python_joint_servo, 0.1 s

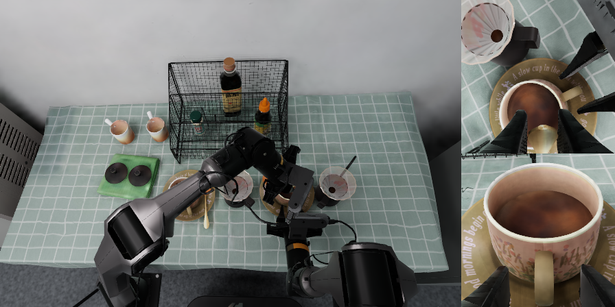R joints 87 104 -17 94 -63 -7, 203 -141 59, 87 -5 -49, -6 -100 0, 42. L joints -52 113 -105 -23 66 78, 230 -129 204, -4 -47 -88, -83 50 -23, 16. Camera 0 -2 873, 43 3 -90, -2 -100 -5
right.servo_j([1.511, 1.822, -0.298, 1.643, -1.096, -0.128])
right.gripper.move(0.042)
left.servo_j([-0.905, 1.980, -1.834, -0.400, 1.147, 1.356])
left.gripper.move(0.016)

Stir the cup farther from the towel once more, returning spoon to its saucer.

right.servo_j([1.474, 1.845, -0.315, 1.612, -1.078, -0.125])
left.servo_j([-0.847, 2.049, -1.892, -0.561, 1.106, 1.276])
left.gripper.move(0.000)
